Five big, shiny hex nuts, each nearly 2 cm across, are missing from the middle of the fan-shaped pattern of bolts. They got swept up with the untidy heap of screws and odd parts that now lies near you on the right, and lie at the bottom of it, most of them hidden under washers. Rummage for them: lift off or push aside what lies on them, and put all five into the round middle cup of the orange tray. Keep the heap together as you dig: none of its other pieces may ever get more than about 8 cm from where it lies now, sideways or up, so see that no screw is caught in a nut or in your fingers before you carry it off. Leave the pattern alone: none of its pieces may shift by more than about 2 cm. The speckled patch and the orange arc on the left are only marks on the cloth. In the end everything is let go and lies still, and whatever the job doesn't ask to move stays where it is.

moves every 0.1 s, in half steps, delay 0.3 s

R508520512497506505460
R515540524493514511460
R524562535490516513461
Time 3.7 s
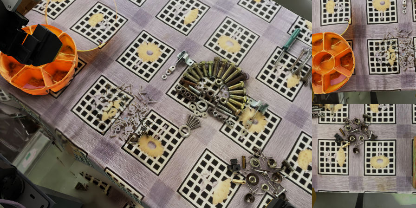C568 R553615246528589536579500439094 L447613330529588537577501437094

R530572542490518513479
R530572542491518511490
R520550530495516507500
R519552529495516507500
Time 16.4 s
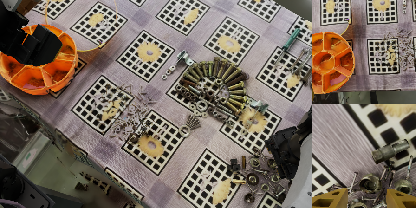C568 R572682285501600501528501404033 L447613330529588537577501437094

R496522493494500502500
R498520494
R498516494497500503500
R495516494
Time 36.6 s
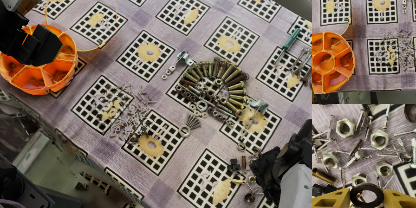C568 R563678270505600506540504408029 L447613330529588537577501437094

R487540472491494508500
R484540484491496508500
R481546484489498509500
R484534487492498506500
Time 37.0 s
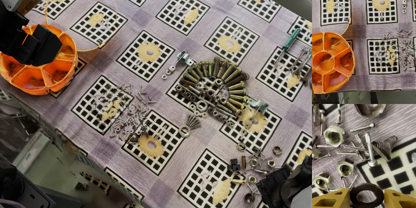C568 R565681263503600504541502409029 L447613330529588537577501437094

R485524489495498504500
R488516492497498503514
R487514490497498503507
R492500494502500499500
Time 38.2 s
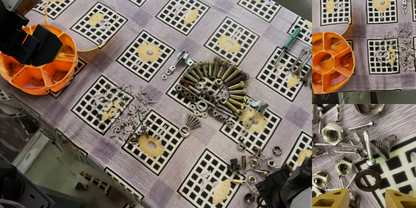C568 R565679264504600505541503409027 L447613330529588537577501437094

R497504531500504503500
R494502521
R496500517498504501500
R493502514
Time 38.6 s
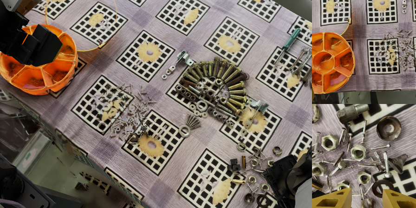C568 R568677270506600507541504409026 L447613330529588537577501437094

R493508511498502501500
R492512509497502503500
R492510509
R495504510
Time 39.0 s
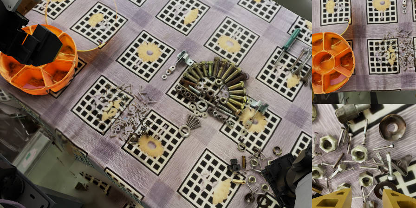C568 R567678270505600506540503409026 L447613330529588537577501437094

R495496512
R495494512
R495494512
R496494511
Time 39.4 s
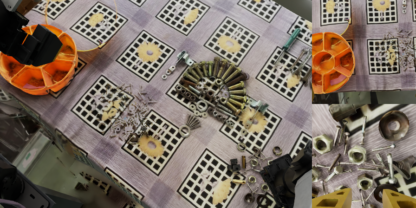C568 R567680270503600504540502408026 L447613330529588537577501437094

R498494510
R500494506
R500496503
hold
hold
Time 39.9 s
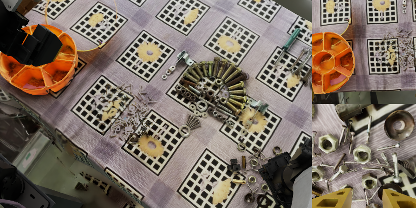C568 R566680271504600505540503408026 L447613330529588537577501437094

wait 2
R497512497497500503500
R496520495495500504500
R495528494492502506500
R494528492492502506500
R496518495495502504500
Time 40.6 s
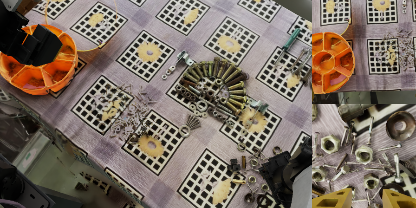C568 R566680271503600504539503408026 L447613330529588537577501437094

R497516497
R496518495495500504500
R494524492494500505500
R495522494494500505500
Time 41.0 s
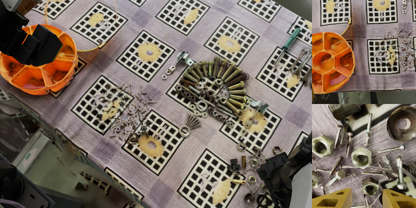C568 R566683271501600502538501408026 L447613330529588537577501437094

R496516495
R497512497
R497510497
R496510495
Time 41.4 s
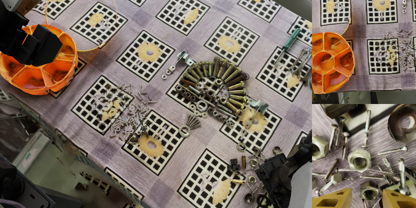C568 R566686271500600500538500408026 L447613330529588537577501437094

R495510494
R496510495
R496510495
R496508495
R496506495
R496504495
R496504495
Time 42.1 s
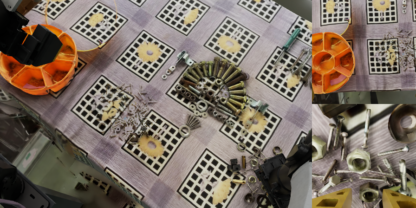C568 R565686270499600499538500408026 L447613330529588537577501437094

R496504495
R496504495
R496504495
R497502497
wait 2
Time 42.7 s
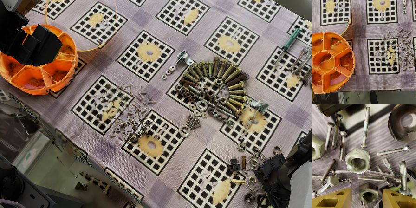C568 R565687270499600499538499408026 L447613330529588537577501437094

hold
hold
hold
R501500502500500500484
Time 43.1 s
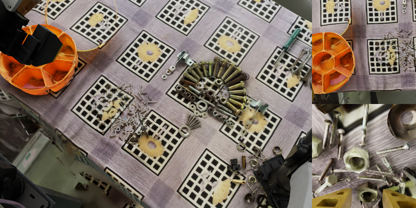C568 R565687270499600499538499408026 L447613330529588537577501437094

R501500502500500500484
R501500502500500500492
R501500502500500500495
R503488503503500497495
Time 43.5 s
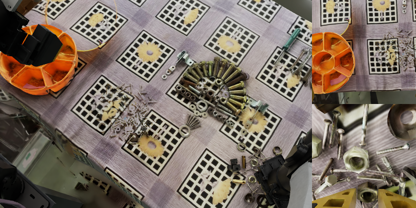C568 R565687270499600499538499408016 L447613330529588537577501437094

R507476505505500496495
R509456508511500491505
R513434512515500487500
R506420508515500487500
R499414498512500490500
R499434498509500492500
R501456502508500494500
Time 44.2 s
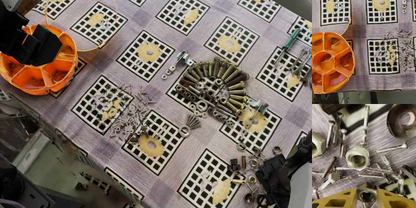C568 R566683271501600502538501408016 L447613330529588537577501437094

R504468505506500495500
R504470505506500495500
R504470505506500495500
R504470505506500495500
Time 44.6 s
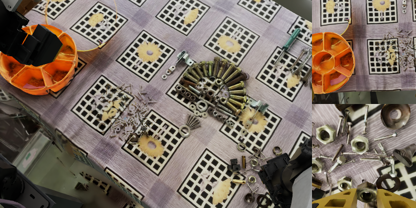C568 R565678270502600503538502408016 L447613330529588537577501437094

R505472506506500495500
R505478506506500495500
R504488505
R503494503
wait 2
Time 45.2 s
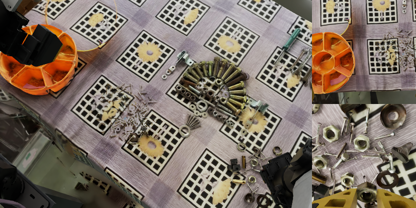C568 R565675270504600505538503408016 L447613330529588537577501437094

hold
R481496518500492500500
R462492535501486502500
R445490549501484502500
R437490553503486500500
R435490553503490500500
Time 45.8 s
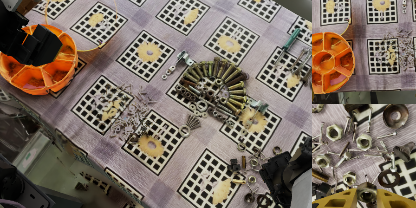C568 R562674272504600505542503409016 L447613330529588537577501437094

R453492537501494502500
R453492534501496502500
R447494537501494502500
R433496541501492502500
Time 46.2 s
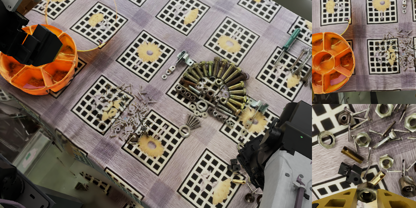C568 R551673281503600506550503414016 L447613330529588537577501437094

R449498533501494502500
R447500527501494502500
R441502526500494503500
R426502531500492503500
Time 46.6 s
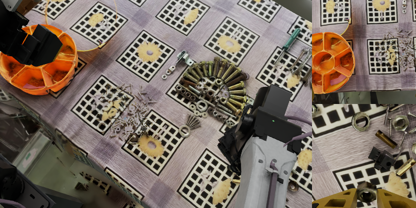C568 R541671287503600507556504417016 L447613330529588537577501437094

R443502525500494503500
R444504521500496503500
R439508520500494503500
R423508523500492503500
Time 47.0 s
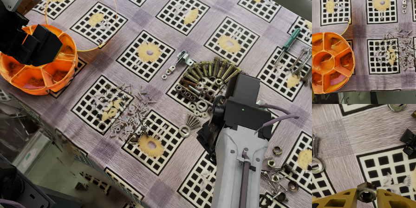C568 R530671291502600508560505420016 L447613330529588537577501437094

R439510518500494503500
R439512512500496503500
R435514510497494503500
R421516512497492503500
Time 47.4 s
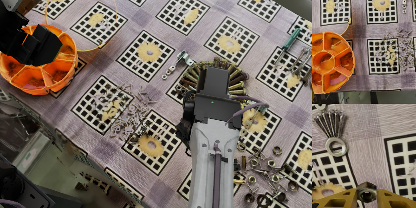C568 R519670294501600508565505424016 L447613330529588537577501437094

R438516510498494501500
R440520506498496501500
R436522505498494501500
R420526505498492501500
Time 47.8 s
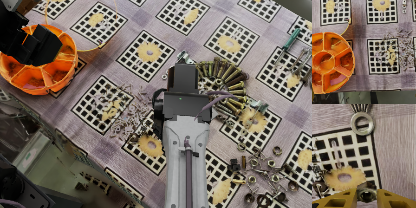C568 R507670295500600508569506428016 L447613330529588537577501437094

R439528502497494503500
R441532495496496501500
R437536493496494501500
R422540488496492501500
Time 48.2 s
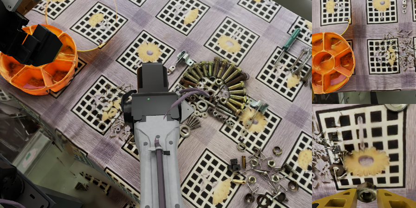C568 R495670296499600510573507432016 L447613330529588537577501437094

R437542485493494501500
R442548478490492501500
R440550475489490499500
R452550475489492499500
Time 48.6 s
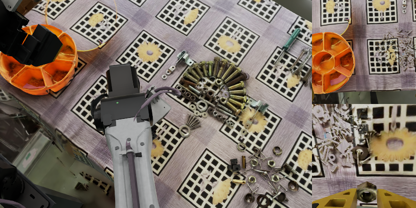C568 R483670296497599513577510437016 L447613330529588537577501437094

R475576474481496496500
R502602475474500494500
R512606474472502492500
R514596473474502494500
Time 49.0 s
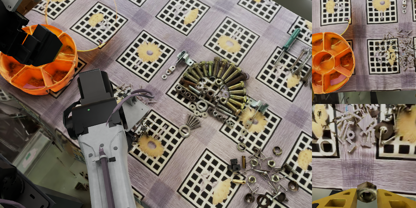C568 R474671294496599513580511441016 L447613330529588537577501437094

R512570477481502496500
R510556481485502497500
R510548484487502498514
R510546484487502498510
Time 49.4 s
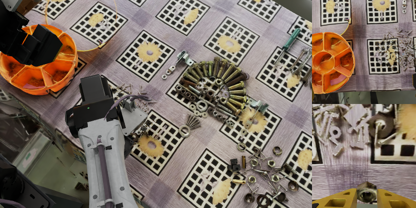C568 R475681292499600503580503441016 L447613330529588537577501437094

R508530488493502498500
R506516492497502500500
R506492498504502502500
R504470502511502504500
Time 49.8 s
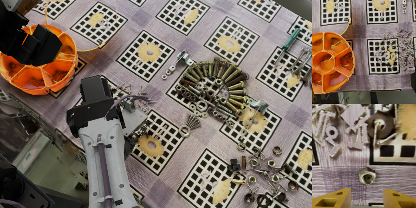C568 R475681292499600503580503441027 L447613330529588537577501437094

R528470505510508502500
R553480510506514500500
R577500508499518498500
R597508507496520498500
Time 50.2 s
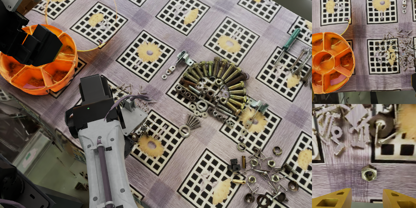C568 R474676293497600508580507441027 L447613330529588537577501437094

R599504506496516498500
R598500501496512498500 L506512492496500501460
R595498498497510497500 L514524483493500504460
R594494499499508498500 L518536477490500506460
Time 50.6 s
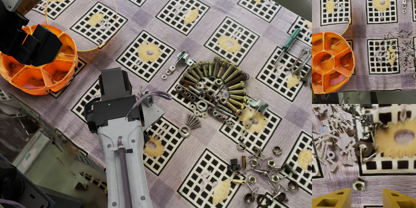C568 R487674296498599510573508432027 L447613330529588537577501437094

R592494498499508498500 L524552469488496505473
R593494495500508497500 L527562464490492506485
R591494496502508499500 L529566457490492506500
R564494495 L515544469493490504500
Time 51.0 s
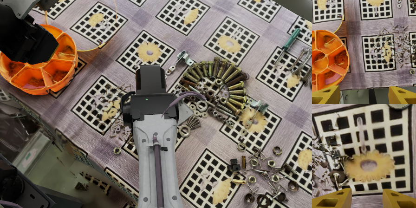C568 R501674296500600508567506426027 L451618326528591532575500434031

R564496493500504497500 L514546473494488502500
R569498489500504497500 L520552468494488502500
R586498485500508497500 L526566457491490505500
R569498486 L515548471494488505500
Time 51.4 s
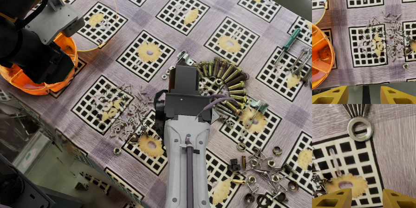C568 R512673296501600509563506422027 L456627320526593527575498434028

R568500482499504498500 L514548473494488505500
R570502478499504498500 L520554470495488504500
R585504473499508498500 L526568460491490505500
R564504477 L515550471494490505500
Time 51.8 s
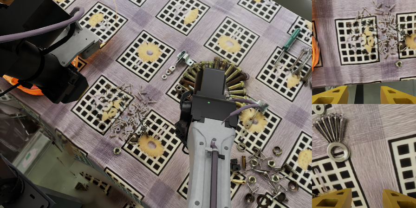C568 R523673294502600509558506419027 L461635314524594523575497434028

R561508472499504498500 L515550474494488505500
R564510467499506498500 L521558472492490506500
R577512458499508498500 L524574464489490509500
R560514465497506500500 L514560473491490508500
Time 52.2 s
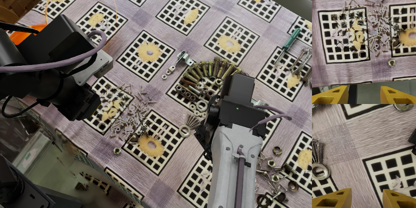C568 R533673291503600509554506416027 L466644309522595520575496434028

R557520462497504500500 L514560473491490508500
R559524458497504500500 L520564470492490506500
R571526448497508500500 L526578462489492509500
R555522456496506501500 L512560471492492509500
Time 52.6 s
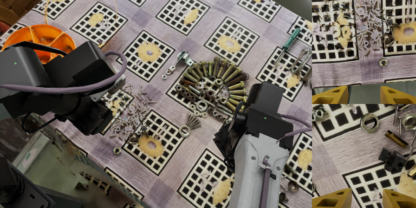C568 R543672287504599509549506413027 L470653303520597515576494435028

R541520462498504501500 L509558474492490509500
R533520467498504501500 L512558474492492506500
R533522464498506501500 L514564473491492508500
R530520467497506503500 L506558474492492509500
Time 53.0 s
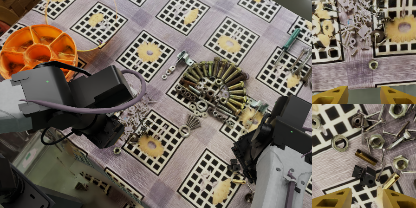C568 R553674282505599509544506410027 L474662299518598512577494436028

R524518472 L505546478492494506500
R513522478 L502540480492494506500
R507526481495500504500 L498536486492494506500
R503528482495498504500 L497534487492496506500
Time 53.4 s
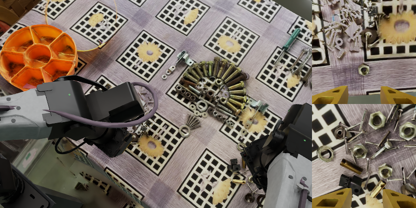C568 R557675279506599509540506408027 L477670295515598509577494437028

R501532483494498505500 L497530487492496506500
R500534482492500506500 L497530487492496506500
R500536482492500506500 L497530487491496505500
R502540480492500506500 L497530487491496505500
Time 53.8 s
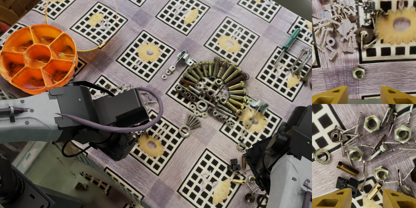C568 R558675279506599509540506408027 L478674294514599507578494438028

R500540482492500506500 L494524490494498505500
R500540482492500506500 L492518491495498504500
R502538480492500506500 L492514491
R500538482492500506500 L494512492
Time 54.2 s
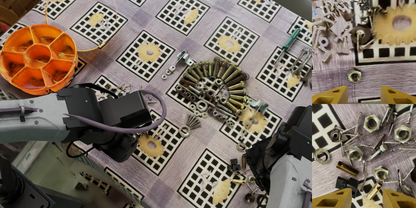C568 R558675279506599509540506408027 L479676293513599504578493438028

R500538482492500506500 L492512494
R500534484492500506500 L492512494
R499526490494498505500 L493510495
R499512496 L497506497
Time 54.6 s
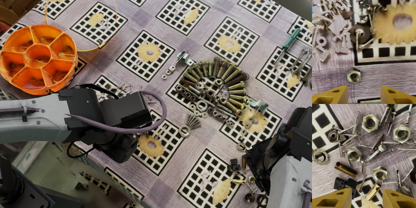C568 R558676278505600508539505408027 L479677293512599504579492439028

L499504498
hold
hold
hold
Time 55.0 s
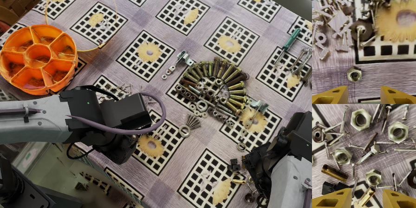C568 R558680276503600505540503408027 L478678292511599503579493439028

hold
L498510501500500506500
L495522504499500508500
R502514499497498503500 L494526505498500510500
R503524495494494502500 L495520507498500507500
R503530495493492504500 L494516508498500507500
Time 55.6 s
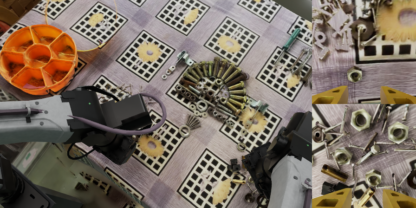C568 R558680276503600505540503409027 L478680292509600502579494439028

R502522496495492504500 L496512508
R500516497497494503500 L495512507500502506500
R500512497 L495512507
R499514498497498503500 L494514505500502506500
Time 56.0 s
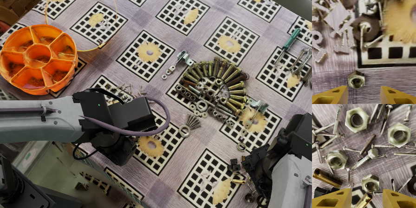C568 R558684275501600502543501410027 L477683292504600500580497440028

R496516495495500504500 L491514505498502507500
R497514497 L492512506498502507500
R499508498 L494508505
R499508498497500503500 L495506507500502503500
